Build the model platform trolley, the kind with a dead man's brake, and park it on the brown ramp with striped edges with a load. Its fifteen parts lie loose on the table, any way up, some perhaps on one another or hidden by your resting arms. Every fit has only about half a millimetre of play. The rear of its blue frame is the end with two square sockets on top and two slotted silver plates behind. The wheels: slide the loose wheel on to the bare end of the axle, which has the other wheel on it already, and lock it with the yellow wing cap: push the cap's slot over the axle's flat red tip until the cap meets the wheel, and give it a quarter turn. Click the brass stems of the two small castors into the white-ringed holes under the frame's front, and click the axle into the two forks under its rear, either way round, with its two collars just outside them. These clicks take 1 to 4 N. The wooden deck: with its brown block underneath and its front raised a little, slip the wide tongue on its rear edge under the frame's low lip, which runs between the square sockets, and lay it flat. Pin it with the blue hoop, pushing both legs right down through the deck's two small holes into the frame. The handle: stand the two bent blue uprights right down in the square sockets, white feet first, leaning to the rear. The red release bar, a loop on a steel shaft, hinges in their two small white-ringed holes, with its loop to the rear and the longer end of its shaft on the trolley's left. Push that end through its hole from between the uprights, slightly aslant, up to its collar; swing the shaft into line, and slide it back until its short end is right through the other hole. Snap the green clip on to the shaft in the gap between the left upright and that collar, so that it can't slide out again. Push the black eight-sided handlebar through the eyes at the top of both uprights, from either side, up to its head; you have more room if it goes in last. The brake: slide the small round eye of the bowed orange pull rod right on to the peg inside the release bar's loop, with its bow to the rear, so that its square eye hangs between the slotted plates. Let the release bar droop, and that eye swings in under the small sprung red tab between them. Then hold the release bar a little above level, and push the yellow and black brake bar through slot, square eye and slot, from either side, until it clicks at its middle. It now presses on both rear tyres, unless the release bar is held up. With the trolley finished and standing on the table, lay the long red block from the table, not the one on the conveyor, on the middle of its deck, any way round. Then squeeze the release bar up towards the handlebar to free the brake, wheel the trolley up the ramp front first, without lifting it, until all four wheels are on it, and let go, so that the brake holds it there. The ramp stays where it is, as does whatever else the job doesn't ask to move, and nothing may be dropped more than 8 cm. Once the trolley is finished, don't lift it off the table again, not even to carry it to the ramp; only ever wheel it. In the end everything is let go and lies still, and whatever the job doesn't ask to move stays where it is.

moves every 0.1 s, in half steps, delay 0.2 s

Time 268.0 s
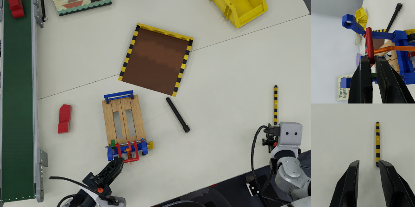C570 R579725314507549587600498494024e590661262 L481704287564515575502598479007e451705208

R522518491486508504500
R522518493487508502500
R522518493485508501500
R518516492487506500500
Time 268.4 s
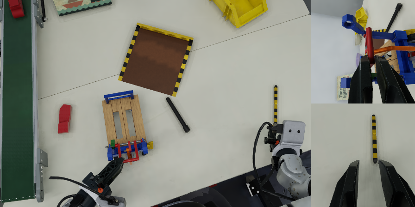C570 R582727314509555583599502488024e590660263 L481704287564515575502598479007e451705208

R514512490492504499500
R512506491
R509504493
R507504492
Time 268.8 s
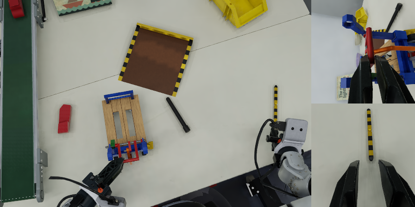C570 R583729314510559580599503485024e589659263 L481704287564515575502598479007e451705208

R509504493
R507504492
R506504494
R503502497
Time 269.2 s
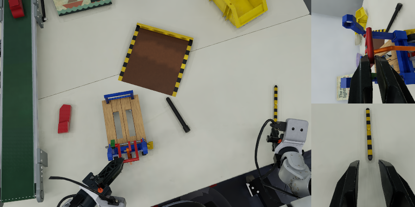C570 R584729313511559580599502485024e589659263 L481704287564515575502598479007e451705208

hold
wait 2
R502520518498498499500 L501500498501500503494
R504542536497496497500 L499498497503502503494
R505546540
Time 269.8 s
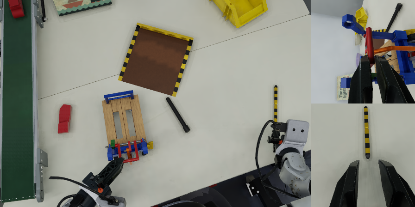C570 R584730313512560579599501485024e590661263 L481704287564515575502598479007e451705208

R507536534
R505524527
R501520526
R500510517
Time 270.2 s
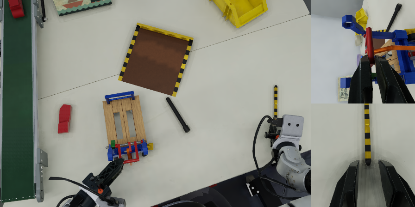C570 R585737318511561579599500486024e591667263 L481704286565515575500598480007e450705208

R499502510
R497502501497500501476
R496502501499500502476
R496502501499500502489
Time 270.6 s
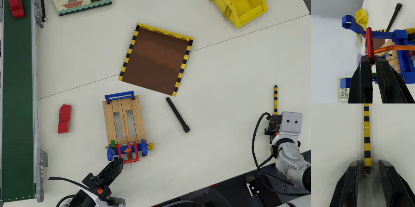C570 R585739321510560579599500487011e591670264 L481704286565515575500598481007e450705208

R496502501499500502493
R496502501499500502493
R497502501499500502493
R498488499
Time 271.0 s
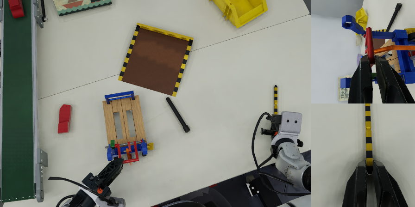C570 R585739321511560579599500487008e591670264 L481704286564515575500598481007e450705208

R498478499
R498470499
R499476504
R499480504
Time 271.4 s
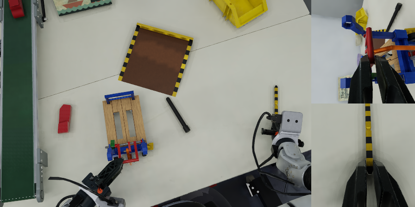C570 R585737321511561578599500487008e590668264 L481704286564515575500598481007e450705208

R501480504
R503476503
R501478503
R501478503e501486492
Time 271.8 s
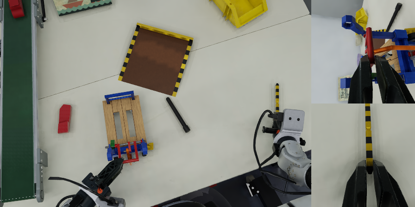C570 R585734321510561578599500487008e590665264 L481704286564515575500598481007e450705208

R501480504
R497480509
R494480517506500500493
R497490508
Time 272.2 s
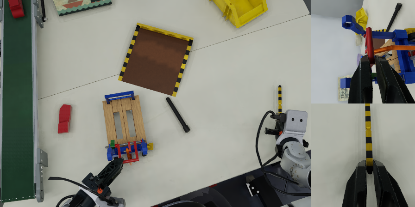C570 R585732320511562578599500487008e590663263 L481704286564515575500598481007e450705208

R500492506
R500492506
R500492506
R501492504
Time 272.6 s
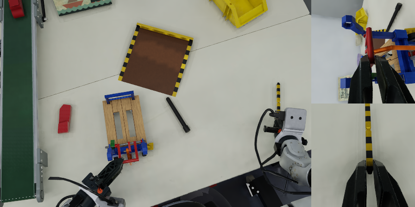C570 R585731320510562578599500487008e590662263 L481704286564515575500598481007e450705208

R501494504
R501496503
hold
hold
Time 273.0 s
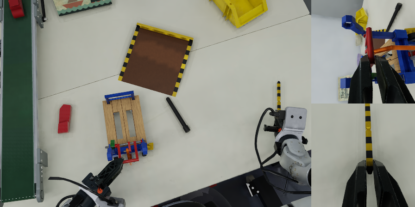C570 R585731321510561579599500487008e590662263 L481704286564515575500598481007e450705208

hold
hold
R482494498502484505493
R462488495504468512493
R448486492504458514493
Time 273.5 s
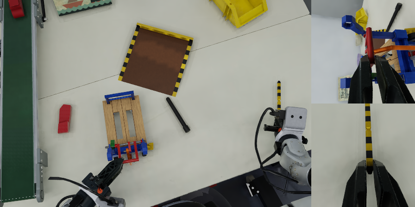C570 R584730321509560579599501488008e590661263 L481704286564515575500598481007e450705208

R440488489503456516493
R438486484505456517493
R436484482505456517493
R436482477505454515493
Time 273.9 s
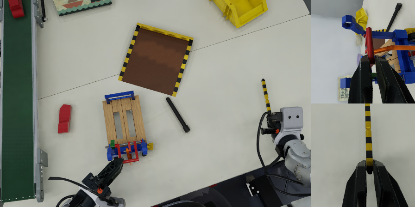C570 R575727320483557580599510514008e589659263 L481704286564515575500598481007e450705208

R437482475506454513493
R436484471506454513493
R437484469504454512493
R440484466505454510493
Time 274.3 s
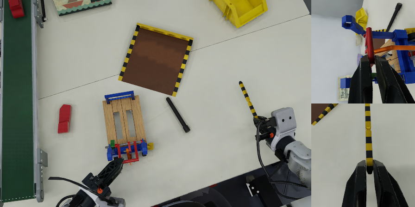C570 R563723317456551574590518540008e589658263 L481704286564515575500598481007e450705208

R441484464507456509493
R439482461508454507493
R440484460508454507493
R439486457508452507493
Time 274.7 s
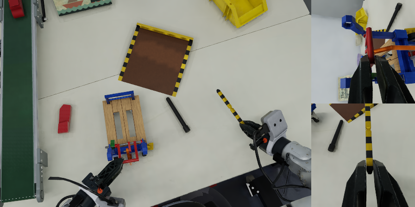C570 R553719312435545562575520563008e589658263 L481704286564515575500598481007e450705208

R441484458511454506493
R445490457511454504493
R446492455510454501493
R450496457511452500493
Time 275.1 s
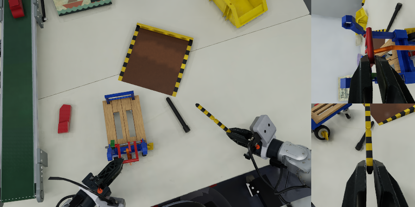C570 R543717305419539544554518583008e589659263 L481704286564515575500598481007e450705208

R454500456510452497493
R458506457510454495493
R462512459510454491493
R463520466510456489493
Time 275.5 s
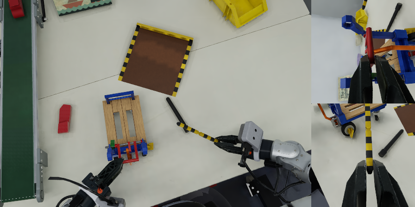C570 R534716298410537523528511595008e590662264 L481704286564515575500598481007e450705208

R463524472510456484493
R457536485509458480493
R453548494509460476493
R460546505504474476493
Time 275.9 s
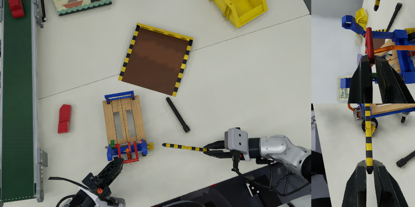C570 R527719293410543501502502600008e589667266 L481704286564515575500598481007e450705208

R471540511501484479493
R475536510498490482493
R473532511498492487493
R483520507499494491493
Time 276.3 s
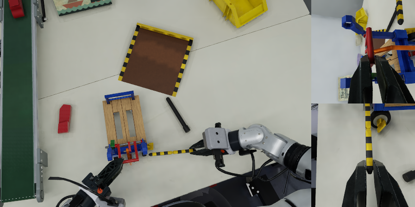C570 R520726295416553490488500599008e587675271 L481704286564515575500598481007e450705208

R485516505498496493493
R483514507500494494493
R481512506499494496493
R482506502
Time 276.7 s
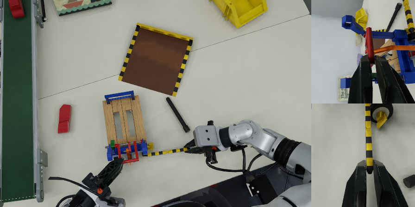C570 R518729297419557488486501599008e584679273 L481704286564515575500598481007e450705208

R482500496
R479498495
R477496494
R474494495
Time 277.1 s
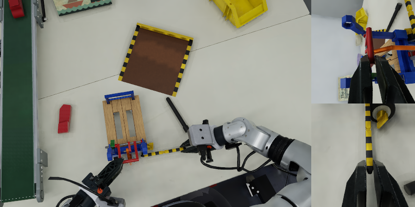C570 R516731297421559486484503599008e582681275 L481704286564515575500598481007e450705208

R480494497e496514501
R486494497e496512499
R492494499
R492492499
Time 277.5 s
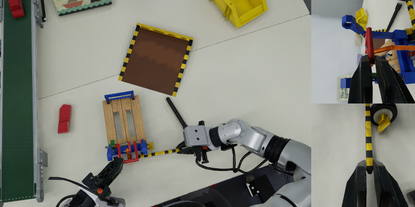C570 R514731296421559486484503599008e581682276 L481704286564515575500598481007e450705208

R492494499
R492494497
R494494498
R494496498
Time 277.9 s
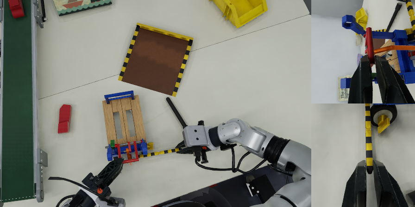C570 R513731296420559486484502599008e581683276 L481704286564515575500598481007e450705208

hold
hold
hold
hold
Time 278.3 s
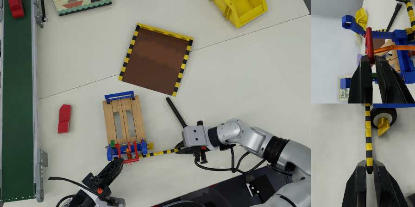C570 R513731296420558485484502599008e581683276 L481704286564515575500598481007e450705208

R500496500501500496493
R500496500502500494493
R494496500
R490500499
R488500498
R487502495
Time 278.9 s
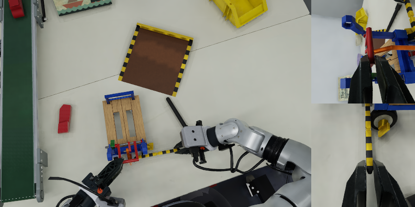C570 R512730296422560486483501599008e581682276 L481704286564515575500598481007e450705208

R486502497
R487502495
R487502495
R487500495
